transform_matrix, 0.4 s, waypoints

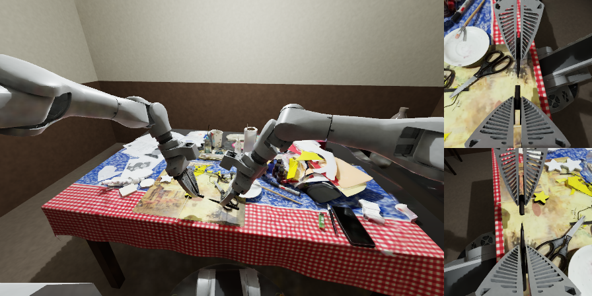R 275 14 67, 13 45 -88, 96 -29 -1, 8. L 310 125 80, -11 -38 -92, -96 29 0, 11. Base. Camera -243 23 566, 89 -1 -46, -1 -100 0
right matrix: 0.256 0.958 0.129 0.275 0.844 -0.287 0.453 0.014 0.471 -0.007 -0.882 0.067; gripper: 0.008
left matrix: -0.266 -0.958 -0.109 0.310 -0.881 0.288 -0.376 0.125 0.391 -0.004 -0.920 0.080; gripper: 0.011
base: 0.000 0.000 0.000

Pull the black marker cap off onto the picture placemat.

right matrix: 0.274 0.952 0.135 0.277 0.848 -0.305 0.433 0.008 0.454 -0.004 -0.891 0.063; gripper: 0.000
left matrix: -0.267 -0.958 -0.108 0.312 -0.881 0.288 -0.376 0.133 0.391 -0.005 -0.920 0.080; gripper: 0.000
base: 0.000 0.000 -0.001
